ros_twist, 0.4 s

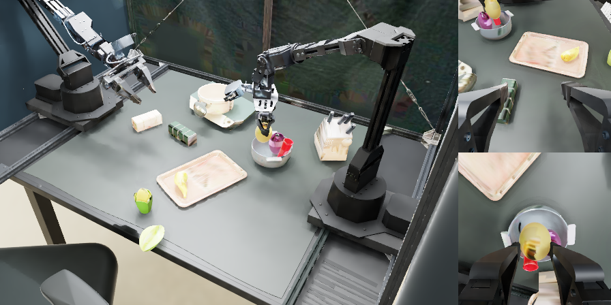R 86 -167 110, -1 -2 -100, 92 40 -2, 34. L -15 169 174, -5 -85 -53, -100 8 -3, 55. Camera -810 -574 803, 68 40 -62, 51 -86 0

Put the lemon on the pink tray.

right_twist: {linear: {x: 0.000, y: -0.001, z: 0.001}, angular: {x: 0.00, y: 0.00, z: 0.00}}
right_gripper: {position: 0.000}
left_twist: {linear: {x: 0.000, y: 0.000, z: 0.000}, angular: {x: 0.00, y: 0.00, z: 0.00}}
left_gripper: {position: 0.055}
